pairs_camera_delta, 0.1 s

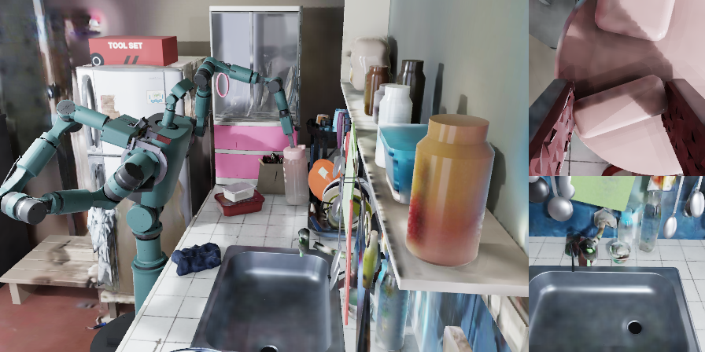R -286 -87 1314, 94 35 2, -10 32 -94, 86. L 123 -143 2103, 25 91 32, -3 34 -94, 32. Camera 972, 0 -94 -34

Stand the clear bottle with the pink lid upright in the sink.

R: position x=+0 y=+0 z=+0 | L: position x=-6 y=+7 z=-25 rotation rx=+0.0 ry=-5.1 rz=-1.7 grip=-32
